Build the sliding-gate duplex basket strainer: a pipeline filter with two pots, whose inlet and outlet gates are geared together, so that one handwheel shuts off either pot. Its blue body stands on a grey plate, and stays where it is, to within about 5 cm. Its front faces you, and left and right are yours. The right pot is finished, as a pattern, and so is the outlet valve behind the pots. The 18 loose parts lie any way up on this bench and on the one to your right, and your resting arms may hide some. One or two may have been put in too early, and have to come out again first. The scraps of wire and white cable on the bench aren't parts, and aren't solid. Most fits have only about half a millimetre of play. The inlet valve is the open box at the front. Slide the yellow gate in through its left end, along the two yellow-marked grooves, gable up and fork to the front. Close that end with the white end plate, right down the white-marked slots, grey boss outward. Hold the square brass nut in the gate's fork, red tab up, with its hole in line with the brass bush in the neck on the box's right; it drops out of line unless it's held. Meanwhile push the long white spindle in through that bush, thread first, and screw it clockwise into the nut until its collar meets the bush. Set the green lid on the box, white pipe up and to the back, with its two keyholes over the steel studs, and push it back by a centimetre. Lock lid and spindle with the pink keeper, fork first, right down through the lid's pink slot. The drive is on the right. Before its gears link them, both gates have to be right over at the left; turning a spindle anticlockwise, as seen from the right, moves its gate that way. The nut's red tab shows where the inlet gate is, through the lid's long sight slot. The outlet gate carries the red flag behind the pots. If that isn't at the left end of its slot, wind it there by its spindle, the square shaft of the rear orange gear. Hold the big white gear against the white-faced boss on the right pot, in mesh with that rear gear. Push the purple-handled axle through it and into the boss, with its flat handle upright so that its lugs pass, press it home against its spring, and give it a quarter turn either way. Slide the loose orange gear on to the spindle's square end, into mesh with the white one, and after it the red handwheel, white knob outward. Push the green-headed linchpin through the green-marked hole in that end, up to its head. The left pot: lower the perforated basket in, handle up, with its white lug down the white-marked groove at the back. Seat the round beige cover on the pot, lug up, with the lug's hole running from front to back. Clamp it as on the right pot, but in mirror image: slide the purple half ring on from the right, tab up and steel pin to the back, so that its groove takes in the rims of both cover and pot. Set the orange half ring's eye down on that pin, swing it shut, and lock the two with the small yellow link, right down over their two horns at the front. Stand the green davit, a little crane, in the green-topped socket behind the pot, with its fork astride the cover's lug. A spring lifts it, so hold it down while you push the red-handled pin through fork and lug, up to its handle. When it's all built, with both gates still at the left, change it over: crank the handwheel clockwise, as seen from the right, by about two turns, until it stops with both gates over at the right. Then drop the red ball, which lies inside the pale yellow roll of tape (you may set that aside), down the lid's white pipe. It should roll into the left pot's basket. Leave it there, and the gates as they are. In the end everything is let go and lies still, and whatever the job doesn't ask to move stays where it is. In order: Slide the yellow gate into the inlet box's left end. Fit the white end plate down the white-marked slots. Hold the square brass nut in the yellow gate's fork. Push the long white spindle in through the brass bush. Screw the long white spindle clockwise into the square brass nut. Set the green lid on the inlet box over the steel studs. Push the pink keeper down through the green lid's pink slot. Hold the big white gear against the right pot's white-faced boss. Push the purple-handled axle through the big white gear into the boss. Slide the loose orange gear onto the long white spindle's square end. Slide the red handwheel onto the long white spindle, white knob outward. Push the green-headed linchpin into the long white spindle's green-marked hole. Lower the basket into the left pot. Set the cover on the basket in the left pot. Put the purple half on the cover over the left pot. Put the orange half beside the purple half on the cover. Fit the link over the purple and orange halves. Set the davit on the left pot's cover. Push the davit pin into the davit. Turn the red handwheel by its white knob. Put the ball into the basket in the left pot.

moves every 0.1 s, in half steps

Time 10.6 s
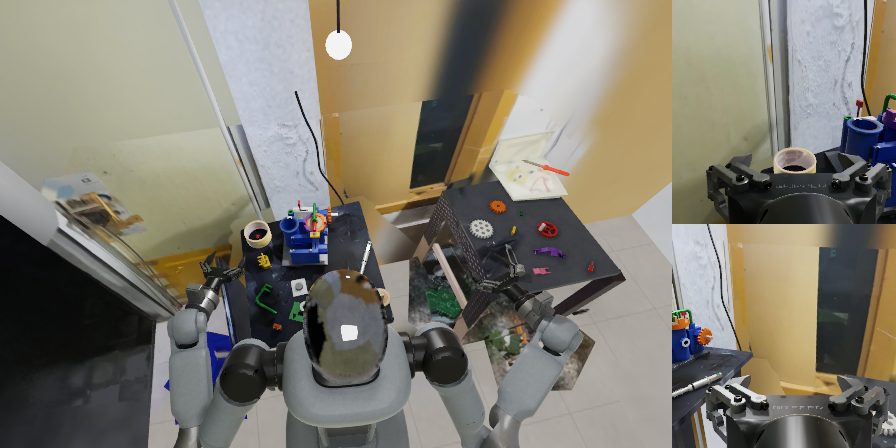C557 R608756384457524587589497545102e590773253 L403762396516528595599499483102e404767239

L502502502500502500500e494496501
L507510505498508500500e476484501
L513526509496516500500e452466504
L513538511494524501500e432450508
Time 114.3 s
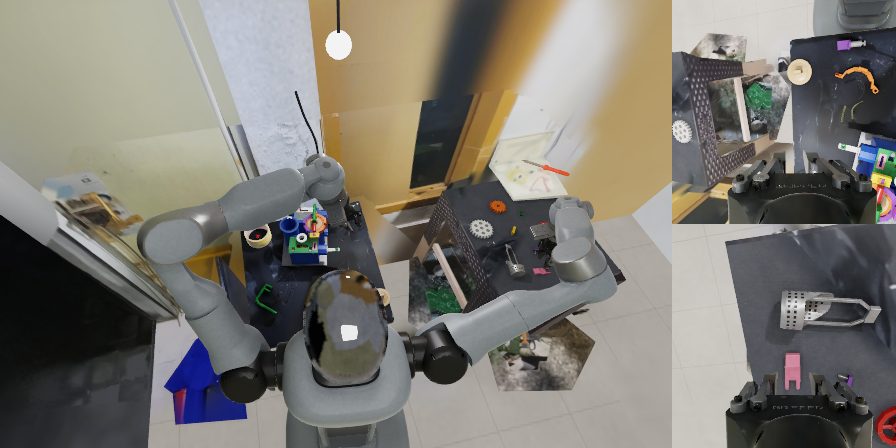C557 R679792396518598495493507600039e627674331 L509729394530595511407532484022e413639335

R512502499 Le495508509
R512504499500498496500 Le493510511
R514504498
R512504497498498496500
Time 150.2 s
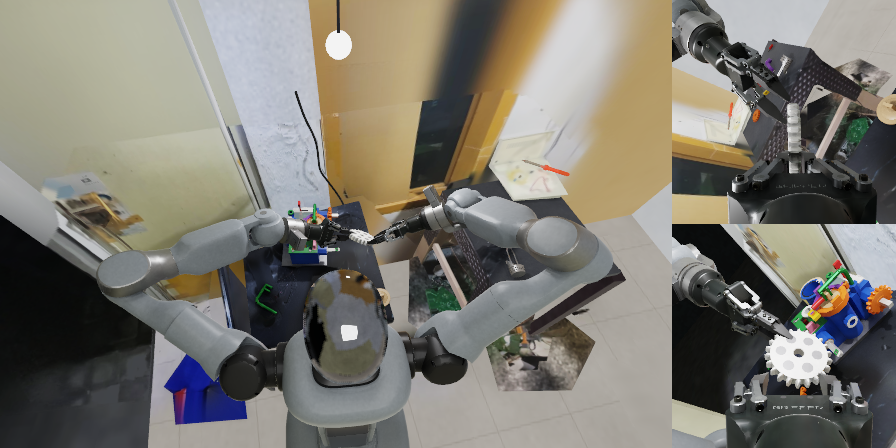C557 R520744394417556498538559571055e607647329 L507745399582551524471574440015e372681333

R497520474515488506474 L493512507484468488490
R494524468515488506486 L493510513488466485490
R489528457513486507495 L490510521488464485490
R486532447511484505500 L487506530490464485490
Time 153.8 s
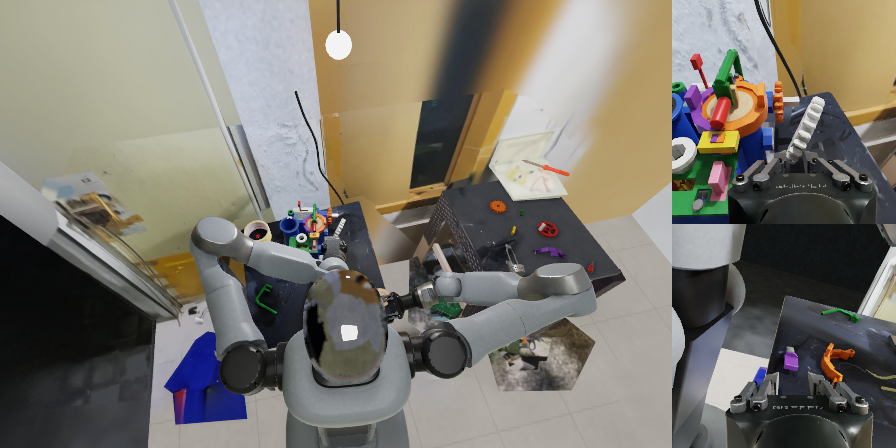C557 R517801352410541485474476593036e634701332 L491786422500562578600500499020e408698370

R498504496e504514496 L502504502e523468505
Re505512491 L499494508
L498500502
hold
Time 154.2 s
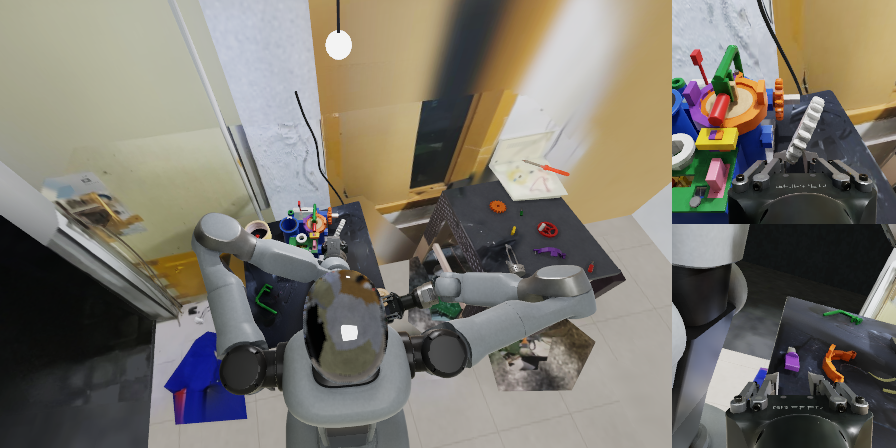C557 R516801352410540485473475593036e634702330 L491786422500563578600500500020e411695371

hold
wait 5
R496492515506508501540
R493484527514514502540
R487470546521518504540
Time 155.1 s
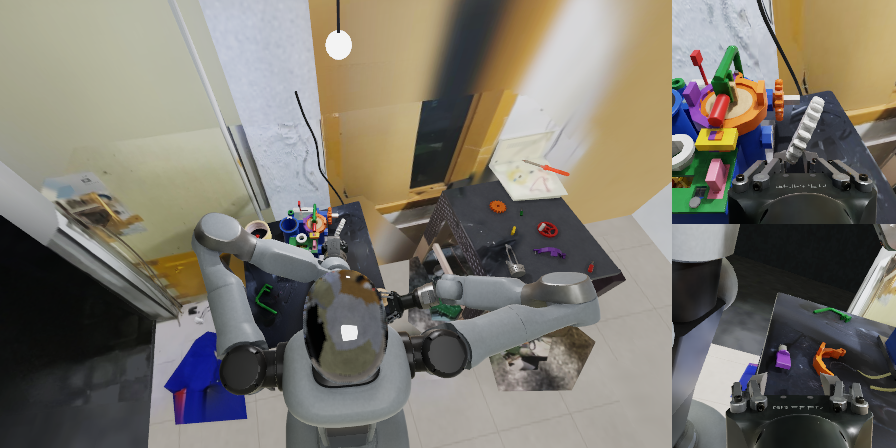C557 R516800356409541494480469593071e636703326 L491786422500562578600500500020e411695371

R483462560525522505537
R486470540517514506525
R486474538515512504513
R485474558521518504500
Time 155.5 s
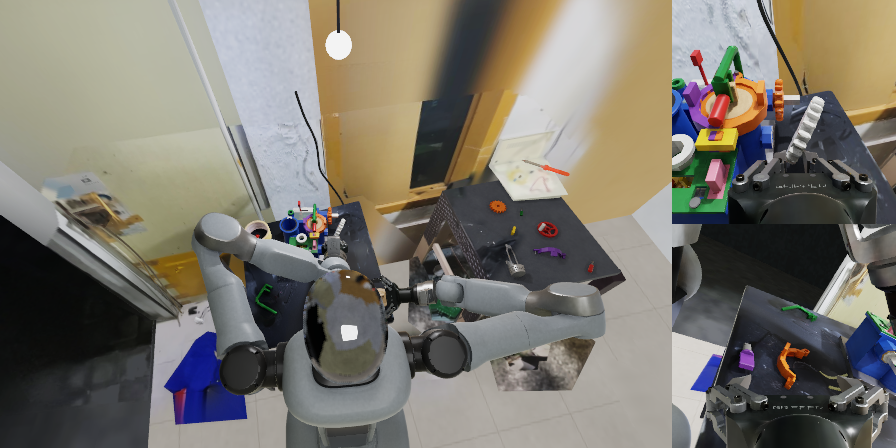C557 R514795365408539508490458590102e638705320 L491786422500562578600500500020e411695371

R483476548517514504500
R483480546515512504500
R483478558519516504500
R484482550517514504500
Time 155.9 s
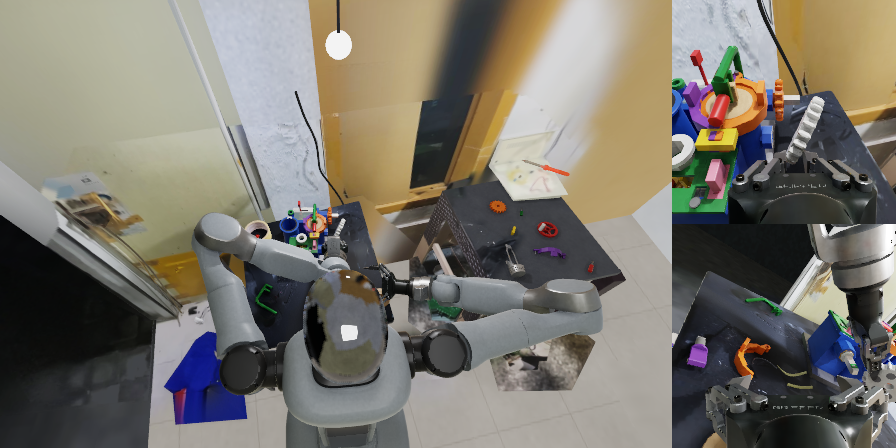C557 R511790378409534525503446584102e637705322 L491786422500562578600500500020e411695371

R481484548517514504500
R481484559518516502500
R482484552516512502500
R480484553517512504500
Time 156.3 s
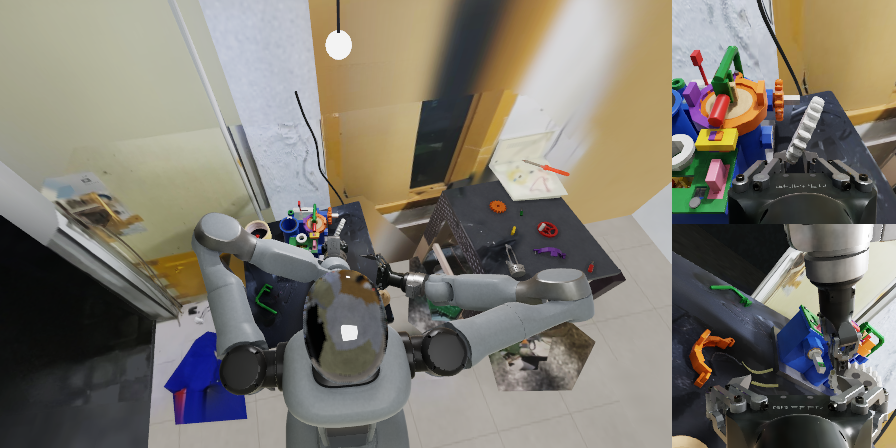C557 R508786391413527541515435574102e634705331 L491786422500562578600500500020e411695371

R483488562519518504500
R484492552516514502500
R482494552516514502500
R481494565521518504500
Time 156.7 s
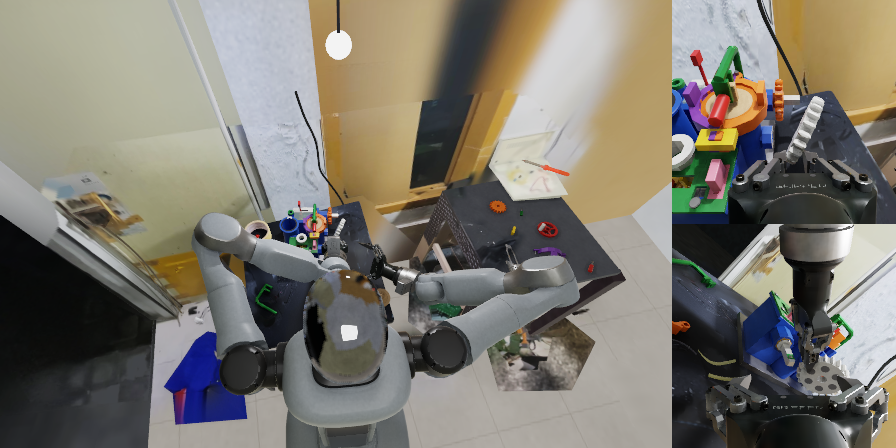C557 R505784405419518555525426562102e629707342 L491786422500562578600500500020e411695371

R481496546517512504500e461508565
R484502538514512502500e457504563
R489502542516514500500
R486504534514510502500
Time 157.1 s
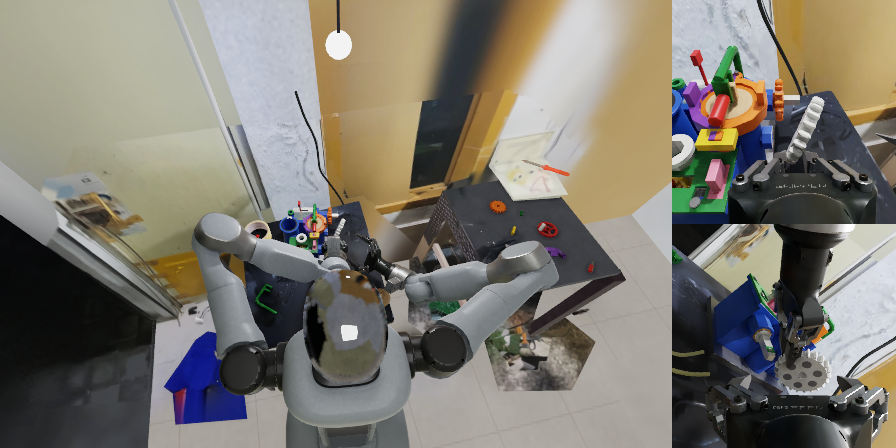C557 R503783414425510565533420550102e622710353 L491786422500562578600500500020e411695371

R491502525508508503500
R492504521508508501500e461498545
R492502519510508501500e454494552
R489504513508504499500
